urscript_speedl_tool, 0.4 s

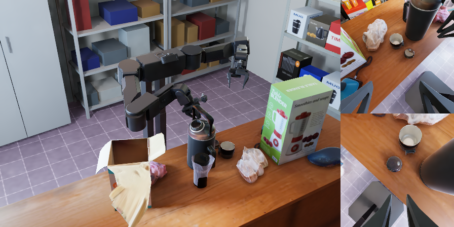R 145 1064 1516, 52 83 -19, -35 0 -94, 22. L 355 960 1660, -19 67 -72, -97 -1 24, 68. Base. Camera 1235, 0 56 83, 100 0 0

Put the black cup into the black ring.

speedl(in_tool([0.002, 0.003, -0.004, 0.00, 0.01, 0.00]), a=5) # right
rq_move(196) # right
speedl(in_tool([0.000, 0.000, 0.000, 0.00, 0.00, 0.00]), a=5) # left
rq_move(81) # left
set_base([0.000, 0.000, 0.000])
